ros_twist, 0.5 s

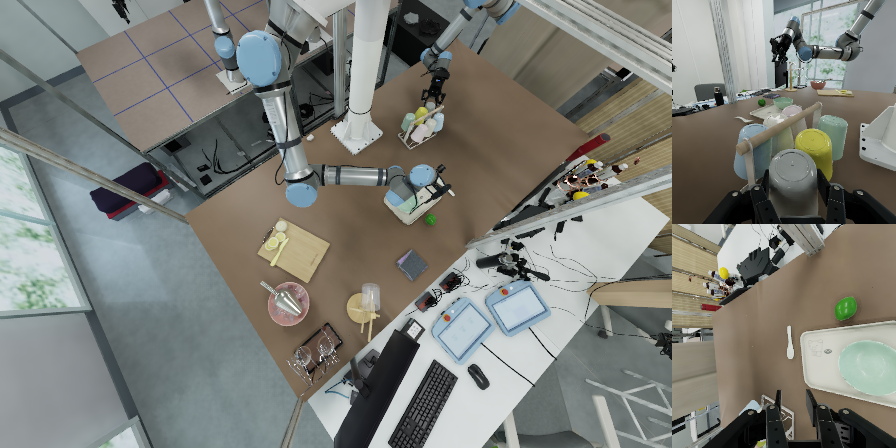R 590 -77 295, 1 65 -76, -11 -75 -65, 35. L 221 387 137, 50 -78 -37, -84 -54 0, 64. Camera 701 -768 1222, -23 19 -95, 64 77 0

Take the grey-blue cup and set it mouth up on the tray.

right_twist: {linear: {x: -0.058, y: 0.003, z: 0.084}, angular: {x: 0.24, y: 0.02, z: 0.08}}
right_gripper: {position: 0.035}
left_twist: {linear: {x: -0.002, y: 0.013, z: 0.087}, angular: {x: 0.00, y: 0.00, z: 0.00}}
left_gripper: {position: 0.024}
